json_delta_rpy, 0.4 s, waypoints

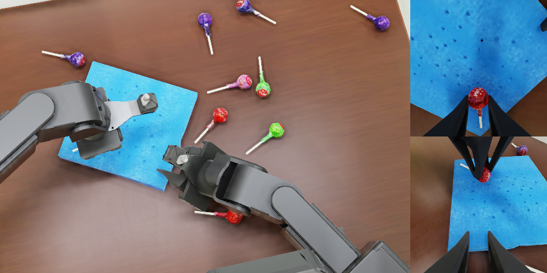R 317 61 30, 49 67 -56, 81 -58 1, 23. L 389 150 42, 1 -9 -100, -100 -9 0, 24. Camera 107 43 1055, 23 -5 -97, -22 -98 0

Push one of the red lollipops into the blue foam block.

{"right": {"position": {"x": 0.0, "y": -0.1, "z": 0.1}, "grip": 0.24}, "left": {"position": {"x": 1.8, "y": -1.3, "z": -3.5}, "rotation": {"roll": 0.5, "pitch": 0.1, "yaw": 0.0}, "grip": 0.00}}
